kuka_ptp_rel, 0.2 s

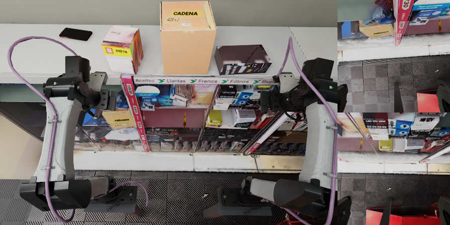R joints -16 74 91 -77 -9 -15, 279 -334 96, 51 1 -86, 2 -100 0, 90. L joints 5 74 87 -75 4 8, 284 293 78, 47 -2 -88, -6 -100 -1, 90. Camera -116 37 643, 54 1 -84, 2 -100 0

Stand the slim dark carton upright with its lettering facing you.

R: PTP_REL {A1 -2.11, A2 1.77, A3 0.19, A4 2.33, A5 -2.78, A6 -3.05}
R: GRIP(76.9)
L: PTP_REL {A1 -5.91, A2 -0.77, A3 -2.40, A4 4.48, A5 -2.33, A6 -3.90}
L: GRIP(76.7)
